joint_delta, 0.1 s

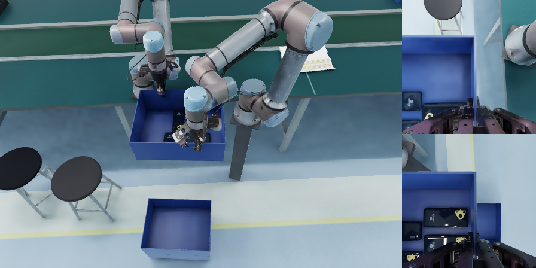R joints 231 -100 116 -106 -90 36, -395 -157 216, 1 -1 -100, -96 -27 -1, 6. L joints -69 -129 132 -93 -90 -84, -162 100 219, 0 0 -100, 96 28 0, 6. Camera -937 -357 1144, 54 19 -82, 30 -95 -2

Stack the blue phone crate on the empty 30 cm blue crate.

R512527507462501512494 L488520523455500488494
